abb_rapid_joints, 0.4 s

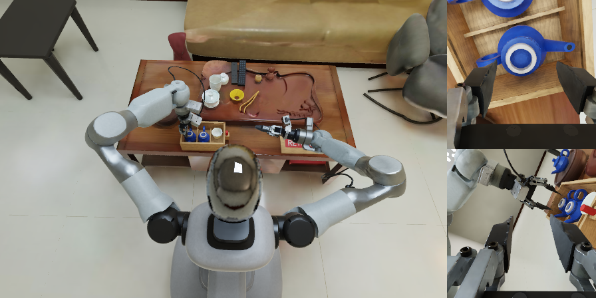R joints -126 -29 64 93 134 -22 -62, 479 -117 200, 18 98 2, 39 -5 -92, 35. L joints 113 54 -73 -87 -40 18 68, 510 223 83, -1 -2 -100, -97 25 1, 57. Camera -157 22 1176, 47 1 -88, 4 -100 1
T_ROB_R: MoveAbsJ [-125.8,-28.6,64.4,92.8,134.2,-22.3,-62.4], vmax, fine, tool0;
T_ROB_R: g_MoveTo 34.9;
T_ROB_L: MoveAbsJ [112.9,54.3,-72.6,-86.6,-39.9,17.7,68.2], vmax, fine, tool0;
T_ROB_L: g_MoveTo 57.0;

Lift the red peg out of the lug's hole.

T_ROB_R: MoveAbsJ [-123.2,-31.0,63.6,84.1,123.2,-25.1,-68.0], vmax, fine, tool0;
T_ROB_R: g_MoveTo 14.7;
T_ROB_L: MoveAbsJ [110.8,54.2,-75.8,-83.3,-44.4,15.5,72.7], vmax, fine, tool0;
T_ROB_L: g_MoveTo 41.2;
